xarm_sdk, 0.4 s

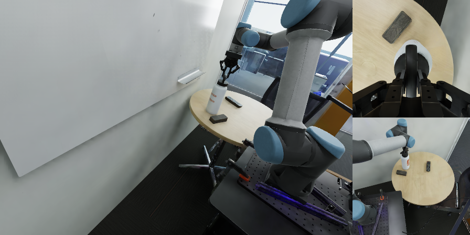R 406 529 282, 0 0 -100, -32 95 0, 16. Camera -681 169 625, 71 42 -56, 61 -77 20
arm.set_servo_cartesian([406.2, 529.5, 281.8, -180.0, 0.1, -161.1])
arm.set_gripper_position(161)

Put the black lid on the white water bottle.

arm.set_servo_cartesian([406.3, 529.4, 281.1, -179.9, 0.0, -161.1])
arm.set_gripper_position(561)
